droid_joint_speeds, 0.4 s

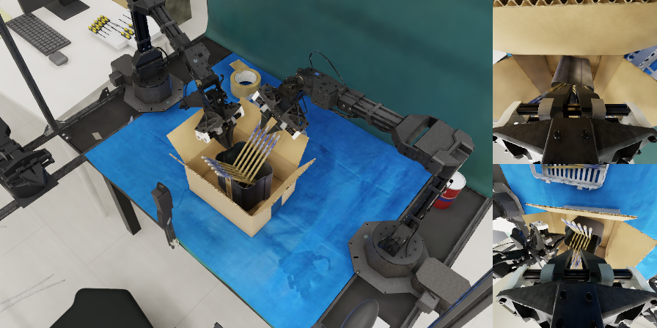R joints -3 -3 9 11 64 80, -16 -54 248, -16 37 -92, 3 -93 -38, 12. L joints -9 4 20 1 47 169, -65 50 143, -4 -33 -94, 100 2 -5, 0. Camera -617 -523 1074, 46 41 -79, 67 -74 0

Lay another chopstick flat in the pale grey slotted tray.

[0.56, 0.00, 0.19, -0.13, -0.29, 1.55, 0.79, 0.00, 0.00, 0.00, 0.00, 0.00, 0.00, 1.00]
